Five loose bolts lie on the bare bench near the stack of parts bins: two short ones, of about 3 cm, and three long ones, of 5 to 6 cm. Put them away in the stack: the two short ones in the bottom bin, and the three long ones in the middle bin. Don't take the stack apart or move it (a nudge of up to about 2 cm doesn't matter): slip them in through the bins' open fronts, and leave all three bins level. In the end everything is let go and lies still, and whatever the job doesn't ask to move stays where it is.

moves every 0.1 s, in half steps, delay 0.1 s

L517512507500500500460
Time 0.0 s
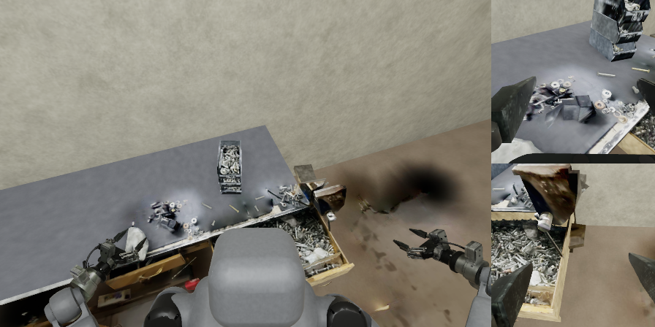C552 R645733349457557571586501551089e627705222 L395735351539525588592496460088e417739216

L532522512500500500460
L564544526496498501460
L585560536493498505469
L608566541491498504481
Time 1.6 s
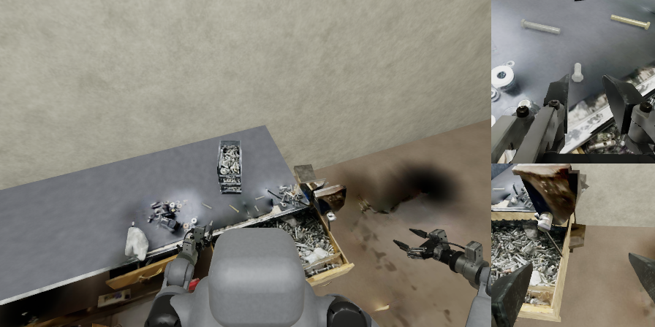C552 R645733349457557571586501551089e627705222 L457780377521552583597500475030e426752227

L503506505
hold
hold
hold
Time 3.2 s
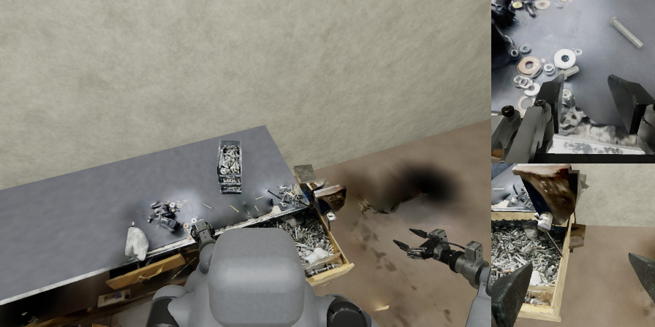C552 R645733349457557571586501551089e627705222 L444779380462561570588499548040e436766252

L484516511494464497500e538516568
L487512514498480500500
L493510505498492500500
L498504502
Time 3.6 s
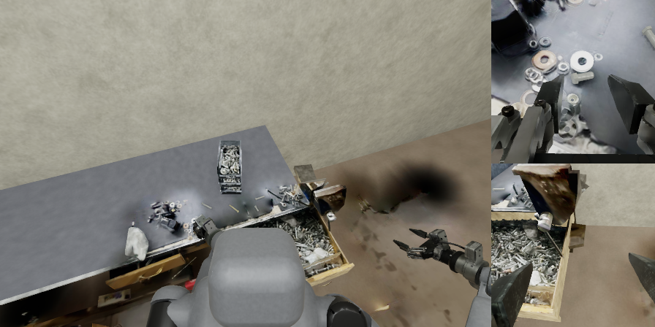C552 R645733349457557571586501551089e627705222 L441781382448563557574500567040e448770263

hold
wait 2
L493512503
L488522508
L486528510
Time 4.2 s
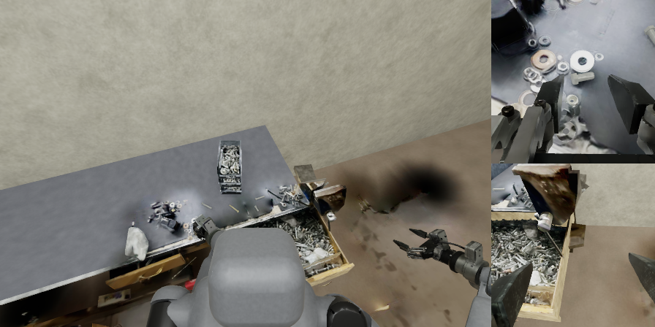C552 R645733349457557571586501551089e627705222 L441782382448564557574500567040e448770263

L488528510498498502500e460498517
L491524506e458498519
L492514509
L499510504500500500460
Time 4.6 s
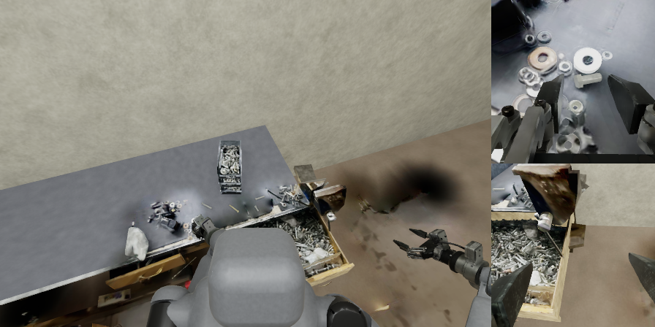C552 R645733349457557571586501551089e627705222 L438787384447564556573501568040e442770265

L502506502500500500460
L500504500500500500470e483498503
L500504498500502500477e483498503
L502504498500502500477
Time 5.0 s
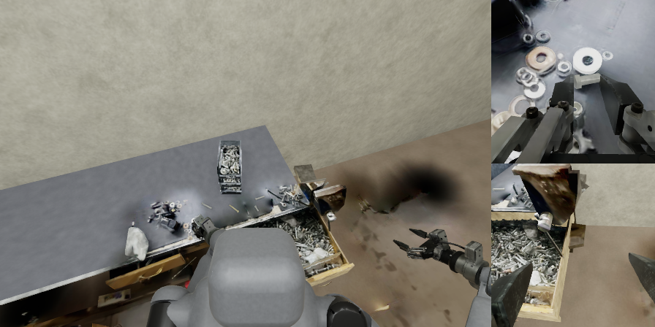C552 R645733349457557571586501551089e627705222 L438788385447564556573501568024e440770266

L504504499500500500477
L502504498
L502504498
hold
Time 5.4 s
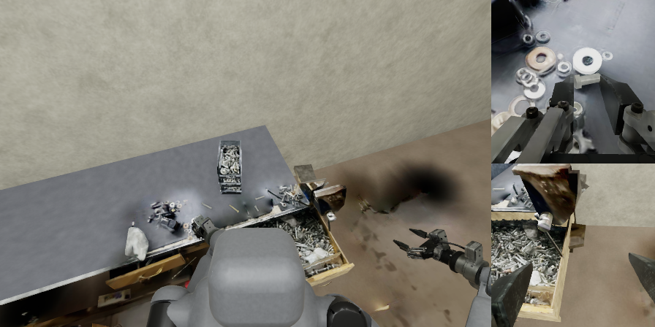C552 R645733349457557571586501551089e627705222 L438788385447563556573500568024e440770266

hold
L504484501498504500490
L507464503498506500490
L530436524504520499490
L551420542506534499490e474498540
L574434559506546501490e412486569
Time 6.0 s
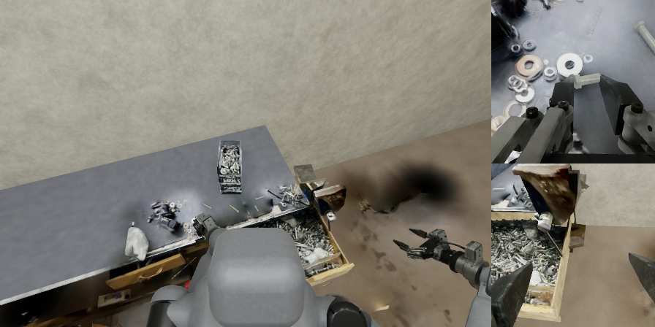C552 R645733349457557571586501551089e627705222 L443782387455565561581501559024e440769268

L584452571508552501490
L586470573509556504490
L584482573507556503490e385448580
L582496574506552503490e400442587
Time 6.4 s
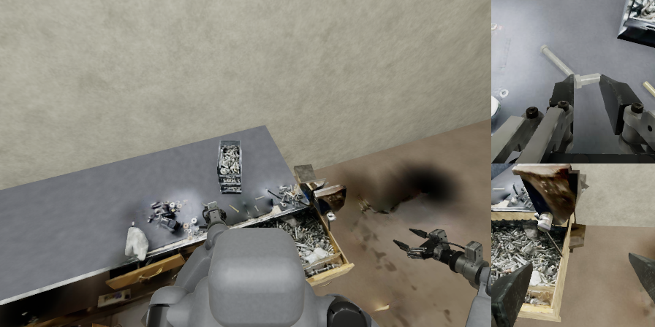C552 R645733349457557571586501551089e627705222 L463775400483563576597499523024e421764282

L580496582507550503490
L568500572506538503490
L545500565503524505490e472458574
L526498548502512502490e476460565
